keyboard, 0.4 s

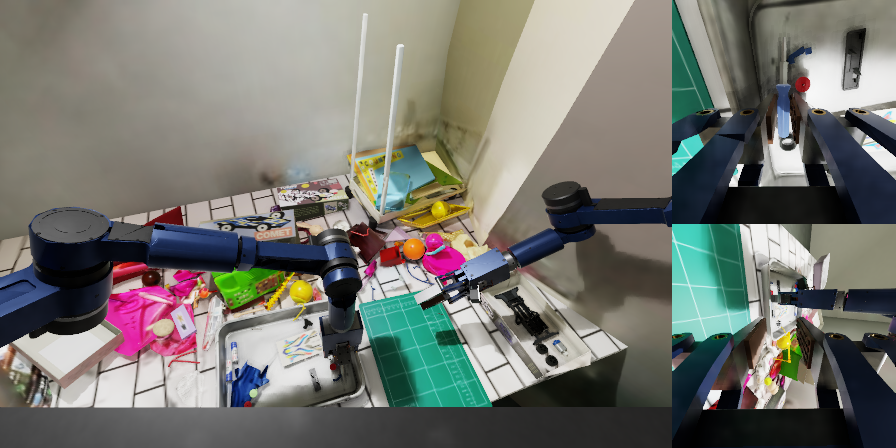R 193 634 334, -85 47 -23, -45 -88 -12, 32. L 10 774 266, 0 100 0, -98 0 -19, 13. Base. Camera 794, 0 75 66, 100 0 0

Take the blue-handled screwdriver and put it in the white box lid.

L> d2 r7 s5 e1 x13
